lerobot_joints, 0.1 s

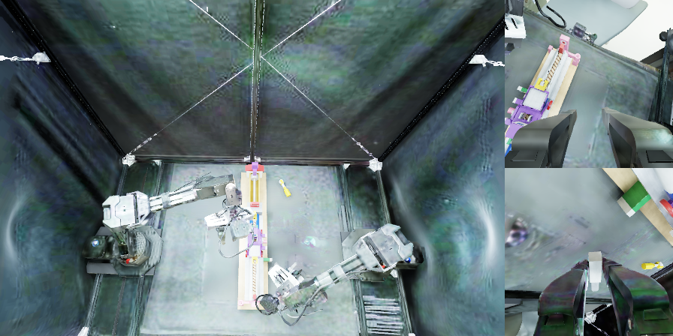R joints 27 12 13 -22 81 -8, -87 -134 123, 44 -8 -90, 66 71 26, 11. L joints 16 12 -19 -36 105 73, -6 78 283, -59 2 -81, -33 91 26, 28. Camera -208 17 1216, 45 -1 -89, 2 -100 2
{"right_j1.pos": 27.2, "right_j2.pos": 11.9, "right_j3.pos": 12.8, "right_j4.pos": -22.0, "right_j5.pos": 80.6, "right_j6.pos": -8.2, "right_grip.pos": 18, "left_j1.pos": 16.0, "left_j2.pos": 11.5, "left_j3.pos": -19.1, "left_j4.pos": -36.0, "left_j5.pos": 105.2, "left_j6.pos": 73.5, "left_grip.pos": 47}

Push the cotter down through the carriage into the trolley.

{"right_j1.pos": 28.2, "right_j2.pos": 13.1, "right_j3.pos": 9.3, "right_j4.pos": -24.7, "right_j5.pos": 82.7, "right_j6.pos": -10.6, "right_grip.pos": 0, "left_j1.pos": 17.1, "left_j2.pos": 12.1, "left_j3.pos": -18.1, "left_j4.pos": -40.2, "left_j5.pos": 105.1, "left_j6.pos": 73.0, "left_grip.pos": 48}
